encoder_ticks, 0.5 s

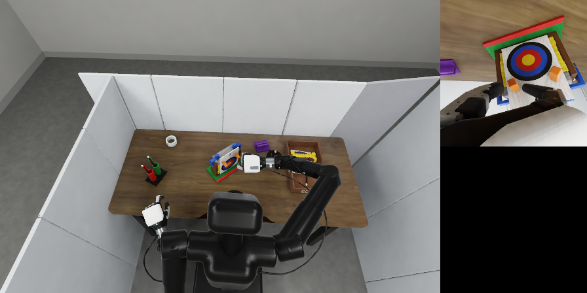R joints -82 -49 107 1 -63 2 -44, 461 -81 171, 59 35 -73, -36 92 16, 26, tips -5 118 183, -5 163 178, -14 122 115, -33 124 111, -52 127 109. L joints 47 0 6 -39 57 8 16, 259 322 130, 85 -14 -51, 51 44 74, 26, tips 9 120 180, 8 165 176, 17 124 115, 36 124 110, 55 128 108. Camera -186 30 1253, 57 1 -82, 1 -100 -1
1115,1486,3271,2064,1329,2067,1543,26,-5,118,183,-5,163,178,-14,122,115,-33,124,111,-52,127,109,2584,2052,2116,1602,2701,2139,2234,26,9,120,180,8,165,176,17,124,115,36,124,110,55,128,108

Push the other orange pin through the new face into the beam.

1414,1377,3130,1886,1588,2239,1548,32,-5,119,183,-5,163,178,-14,122,115,-33,124,111,-52,127,109,2584,2052,2116,1602,2701,2139,2234,32,9,121,179,8,165,176,17,124,115,36,124,110,55,128,108
